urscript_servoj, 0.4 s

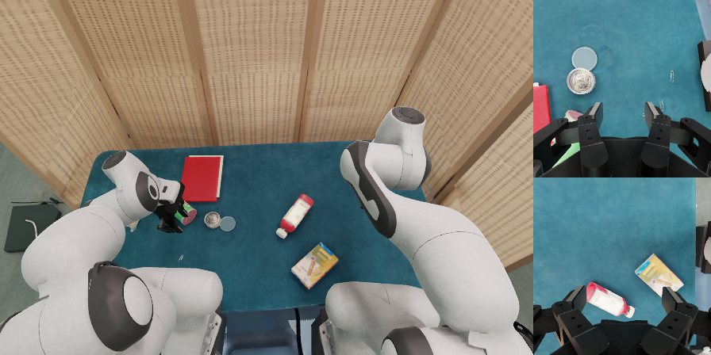R joints 0 -41 -1 -153 1 112 46, 331 -250 318, 0 3 -100, -100 3 0, 85. L joints 3 -36 26 -170 -3 127 73, 262 311 180, -4 -33 -94, -100 7 2, 48. Camera -181 16 1134, 56 3 -83, 7 -100 2
servoj([0.0004, -0.7104, -0.0147, -2.6711, 0.0180, 1.9619, 0.8040]) # right
rq_move(0) # right
servoj([0.0526, -0.6347, 0.4478, -2.9620, -0.0442, 2.2089, 1.2760]) # left
rq_move(110) # left

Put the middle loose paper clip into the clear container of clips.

servoj([0.0246, -0.4491, 0.6703, -3.0028, -0.1224, 2.3296, 1.5584]) # left
rq_move(134) # left
